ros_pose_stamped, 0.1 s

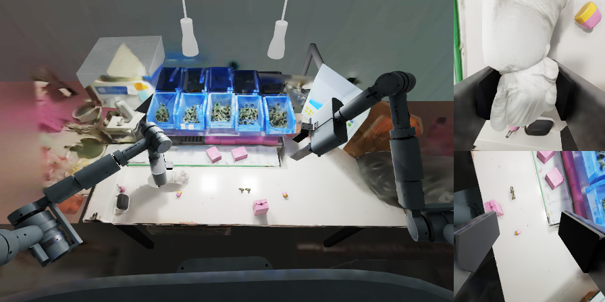R 498 -253 270, 11 40 -91, 96 -27 0, 70. L 509 255 47, -3 12 -99, -95 -30 -1, 46. Base. Head -2 54. Camera 77 -3 853, 58 -2 -82, -3 -100 0
right_pose: {position: {x: 0.4983, y: -0.2525, z: 0.2698}, orientation: {x: -0.778, y: -0.591, z: -0.170, w: 0.131}}
right_gripper: {position: 0.0695}
left_pose: {position: {x: 0.5095, y: 0.2553, z: 0.0473}, orientation: {x: -0.806, y: 0.589, z: 0.050, w: 0.040}}
left_gripper: {position: 0.0457}
base: {forward: 0.0000, left: 0.0000, turn_left: 0.000}
head: {pan: -0.030, tilt: 0.947}

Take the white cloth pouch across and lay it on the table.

right_gripper: {position: 0.0701}
left_pose: {position: {x: 0.5031, y: 0.2832, z: 0.0379}, orientation: {x: -0.806, y: 0.588, z: 0.051, w: 0.042}}
left_gripper: {position: 0.0000}
